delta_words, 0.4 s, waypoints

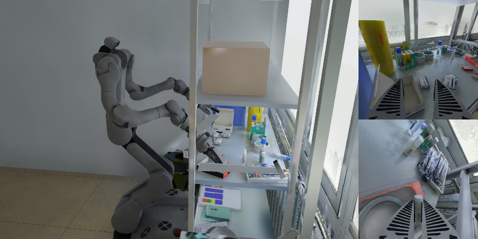R 226 786 1474, 67 67 -32, 35 -66 -66, 16. L 236 691 2029, 71 41 -57, -63 0 -78, 78. Base. Camera 828, 0 34 94, 100 0 0

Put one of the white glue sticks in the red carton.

R left 2 down 5 away 2 open 16 L right 0 tipaway 0 open 2 B500500500
